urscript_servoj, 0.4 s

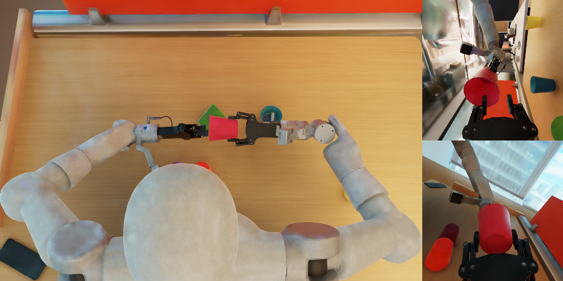R joints 21 54 -45 -84 40 -46 57, 361 -99 246, 4 100 -1, 87 -3 50, 59. L joints -46 38 87 -69 63 -42 57, 367 -6 212, -1 -99 15, 0 -15 -99, 38. Camera 15 -26 1257, 29 -1 -96, -1 -100 0
servoj([0.3697, 0.9367, -0.7901, -1.4732, 0.6959, -0.8019, 1.0033]) # right
rq_move(42) # right
servoj([-0.8080, 0.6622, 1.5135, -1.2089, 1.1042, -0.7326, 1.0003]) # left
rq_move(117) # left

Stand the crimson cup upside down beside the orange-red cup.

servoj([0.3299, 1.1746, -0.7654, -1.6428, 0.5778, -0.6802, 0.9591]) # right
rq_move(188) # right
servoj([-0.8576, 0.6504, 1.5352, -1.1039, 1.2365, -0.7223, 1.0485]) # left
rq_move(1) # left
